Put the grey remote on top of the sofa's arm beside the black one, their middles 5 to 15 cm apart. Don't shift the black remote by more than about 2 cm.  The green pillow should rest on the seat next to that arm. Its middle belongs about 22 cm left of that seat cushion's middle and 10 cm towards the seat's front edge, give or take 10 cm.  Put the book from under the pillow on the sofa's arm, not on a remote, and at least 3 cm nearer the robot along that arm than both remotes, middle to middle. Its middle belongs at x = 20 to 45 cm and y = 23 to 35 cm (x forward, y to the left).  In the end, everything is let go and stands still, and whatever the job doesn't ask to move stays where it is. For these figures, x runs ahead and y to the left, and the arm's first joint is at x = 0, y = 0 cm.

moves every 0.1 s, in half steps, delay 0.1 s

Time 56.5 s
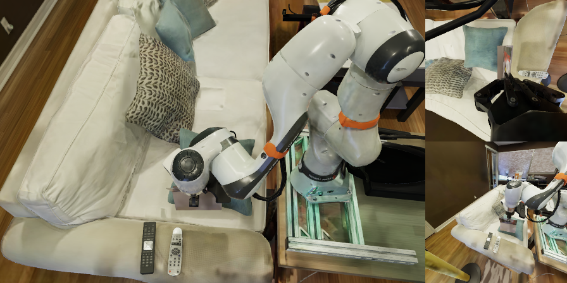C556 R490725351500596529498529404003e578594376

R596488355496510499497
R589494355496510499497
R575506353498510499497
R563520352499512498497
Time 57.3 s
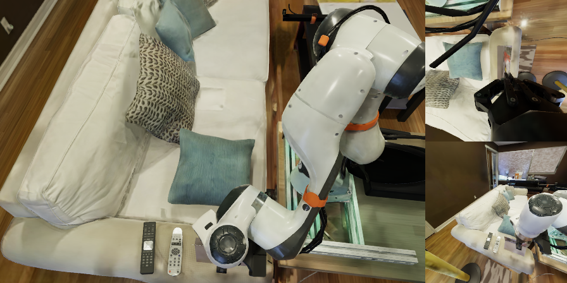C556 R509731307501597524490524403003e574597364

R509530432501506496497
R507514460
R506500481
R507492490
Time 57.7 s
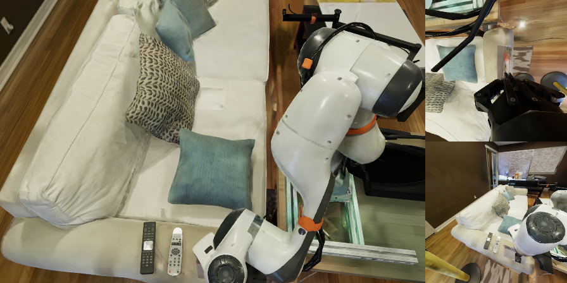C556 R509736299503597524489524404003e568600358

R510488495
R513488498
R513490499
R510492503
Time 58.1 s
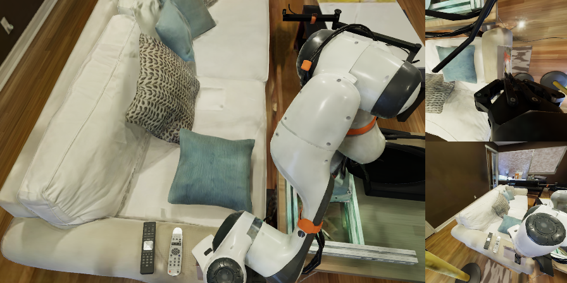C556 R509736298503597524488524404003e567600357

R505492504
R503494505
R501496504
R501498504
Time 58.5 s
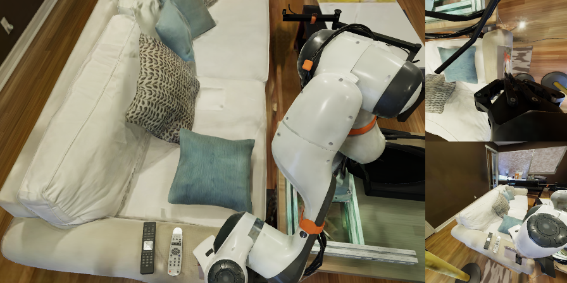C556 R510735298503597525488525404003e568600357

hold
R501502504
R501502504
R501502504
R502522507
R504540509
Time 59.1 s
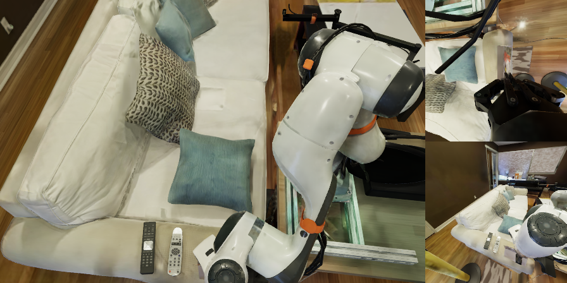C556 R510735298503597525488525404003e568600358

R504552522
R500560529
R496554543
R493544554
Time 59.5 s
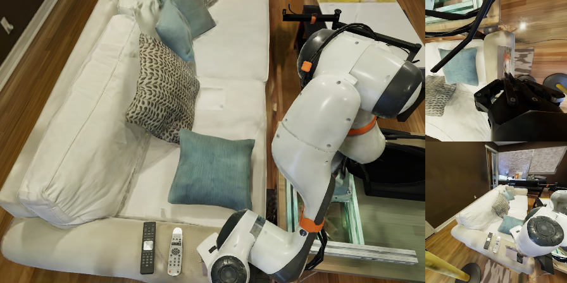C556 R513741303505597525488525404003e568600358

R491538560
R491532562496496505497
R490536564496494505497
R490542564496494505497
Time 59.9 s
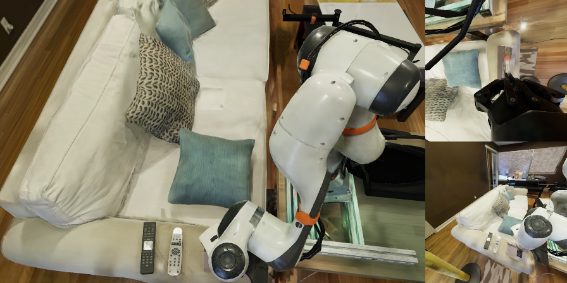C556 R514745311506597525485526404003e567600359

R491546560499492504497
R493548554501492504497
R492554543510492503497
R490562535521494500497
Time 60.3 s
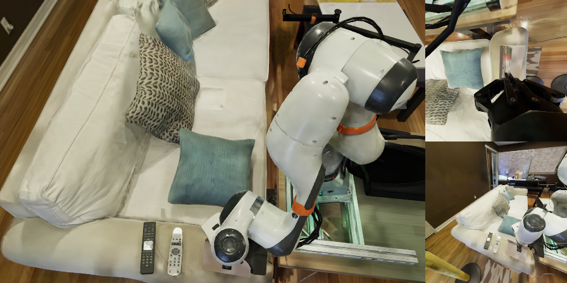C556 R515750320505596527486527405003e566600360

R490568522525496499497
R486570513528496498497
R483562501525496499497
R480554496523496500497
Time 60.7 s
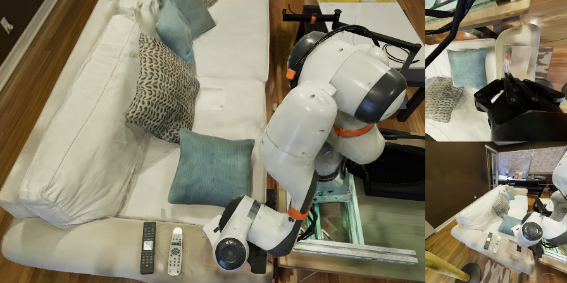C556 R516758324507593537488538408003e561603356

R479540494516496501497
R479528494510496501497
R479520494506496502497
R479516494503496503497
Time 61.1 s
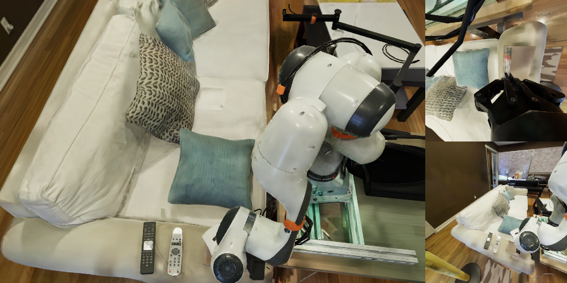C556 R516761324508590542488543410003e558607352

R479514494503496503497
R481514494503496503497
R483514495
R488514497
